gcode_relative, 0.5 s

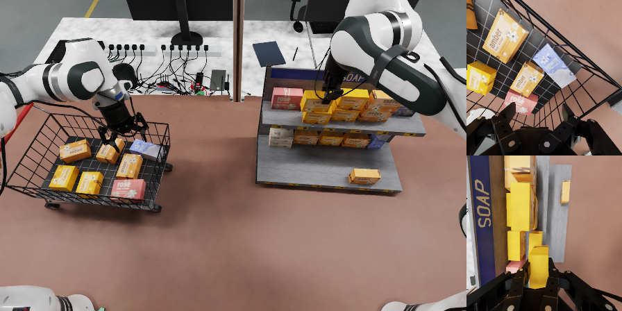R 607 -270 404, 3 2 -100, -100 -1 -3, 34. L 503 364 258, -29 -16 -94, 49 -87 0, 89. Camera -6 10 1011, 54 1 -84, 2 -100 0

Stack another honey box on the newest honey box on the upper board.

T1 G91 G1 X9.9 Y-18.6 Z-16.5 A-0.9 B0.9 C-2.3 S0.0
T2 G91 G1 X8.0 Y20.7 Z-16.9 A1.3 B-4.2 C-14.1 S89.2
